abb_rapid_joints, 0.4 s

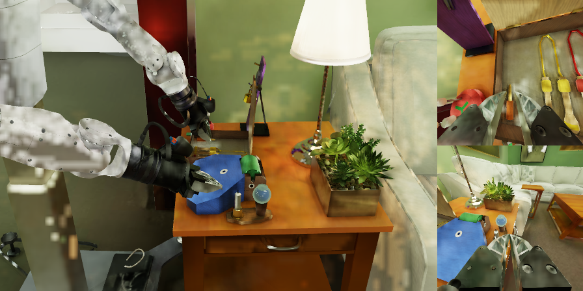R joints -67 -27 20 -101 61 -7 -24, 497 -193 136, 84 26 -47, 29 -96 -1, 7. L joints 59 -46 -23 -87 -88 33 54, 456 267 24, 42 21 -88, -2 -97 -24, 17. Camera 527 -976 681, -2 87 -49, 100 3 0
T_ROB_R: MoveAbsJ [-67.3,-27.2,20.5,-100.9,61.3,-6.6,-23.8], vmax, fine, tool0;
T_ROB_R: g_MoveTo 7.1;
T_ROB_L: MoveAbsJ [59.1,-46.2,-22.5,-87.0,-87.6,32.8,53.8], vmax, fine, tool0;
T_ROB_L: g_MoveTo 16.7;

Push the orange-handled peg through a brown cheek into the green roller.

T_ROB_R: g_MoveTo 6.8;
T_ROB_L: MoveAbsJ [58.7,-46.5,-22.1,-85.6,-86.9,32.9,52.3], vmax, fine, tool0;
T_ROB_L: g_MoveTo 0.0;
